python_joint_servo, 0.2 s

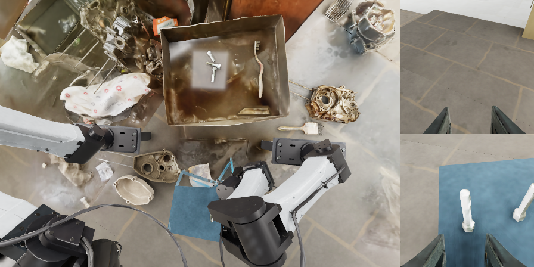R joints 118 150 25 82 -46 -30, -247 -102 277, -88 11 -47, 16 99 -5, 34. L joints -131 67 51 -14 46 22, -311 139 646, -94 3 -35, 2 100 1, 35. Camera 39 5 933, -1 3 -100, 7 -100 -3
right.servo_j([2.058, 2.619, 0.444, 1.432, -0.810, -0.525])
right.gripper.move(0.034)
left.servo_j([-2.286, 1.174, 0.891, -0.246, 0.810, 0.391])
left.gripper.move(0.035)

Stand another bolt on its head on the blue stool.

right.servo_j([1.974, 2.393, 0.334, 1.322, -0.834, -0.560])
right.gripper.move(0.035)
